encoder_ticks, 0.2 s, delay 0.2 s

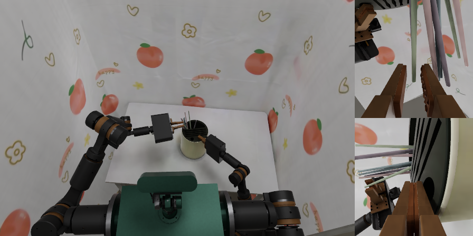R joints 96 -102 62 127 13 -59 -107, 421 -153 206, 74 65 -17, -12 -11 -99, 0. L joints -42 121 -104 97 -132 77 -14, 463 -54 276, 18 -98 -1, 96 17 22, 12. Camera -144 -33 1207, 57 0 -82, -2 -100 -2
3136,889,2758,3489,2196,1374,834,0,1573,3420,869,3156,551,2924,1889,12

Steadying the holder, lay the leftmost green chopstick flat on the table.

3135,890,2759,3489,2198,1376,833,0,1573,3422,868,3154,550,2923,1888,11
